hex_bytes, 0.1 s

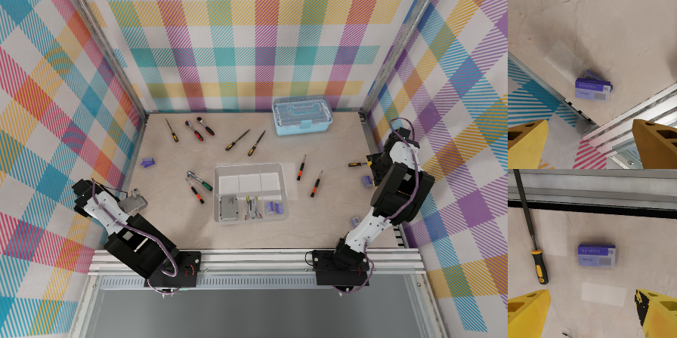R 485 863 487, 7 99 14, 8 14 -99, 73. L -471 842 286, -13 99 9, 70 15 -70, 72. Camera 950, 0 86 51, 100 1 0

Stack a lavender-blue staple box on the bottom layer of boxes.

8008008008008008003517E880A81C7E97FE7E82EE
